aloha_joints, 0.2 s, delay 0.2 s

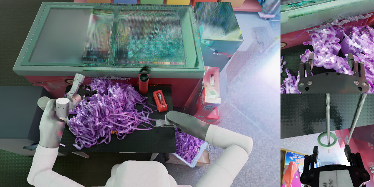R joints 85 47 -108 -106 -13 66 74, 401 -268 30, 15 -34 -93, 99 0 16, 57. L joints -31 54 15 -101 -64 61 2, 566 312 218, 76 -23 -60, -29 -96 0, 70. Camera 52 11 1128, 47 -1 -88, 1 -100 1
[-0.542, 0.945, 0.265, -1.755, -1.115, 1.066, 0.034, 1.00, 1.481, 0.812, -1.892, -1.842, -0.229, 1.144, 1.288, 0.81]

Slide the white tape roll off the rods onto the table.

[-0.542, 0.945, 0.265, -1.755, -1.115, 1.066, 0.034, 1.00, 1.483, 0.790, -1.952, -1.817, -0.102, 1.153, 1.145, 0.81]
